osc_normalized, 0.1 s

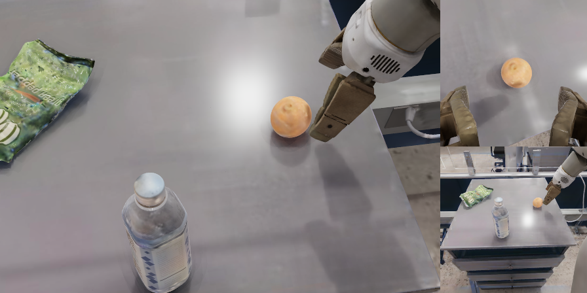R 635 -195 87, 17 39 -91, 94 -34 3, 110. Camera 151 20 681, 58 -9 -81, -16 -99 0

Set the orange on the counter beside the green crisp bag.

[0.017, 0.022, -0.039, 0.004, 0.006, 0.005, -0.17]
